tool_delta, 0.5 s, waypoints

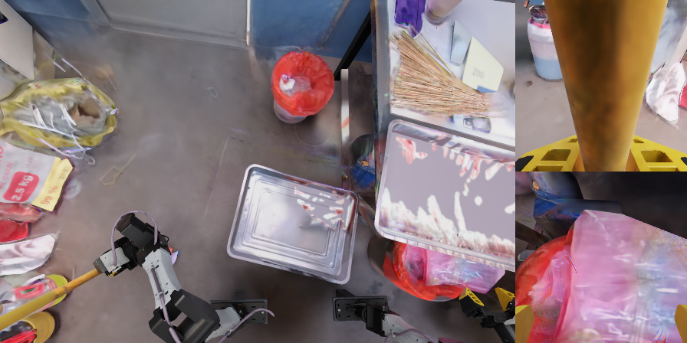R 716 757 -192, 1 54 84, 100 -1 -1, 94. L -440 838 -124, -81 22 -54, -57 -13 81, 22. Camera 1170, 5 97 22, 100 -5 0

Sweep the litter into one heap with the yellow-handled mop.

R500500500 L480423463490495516478
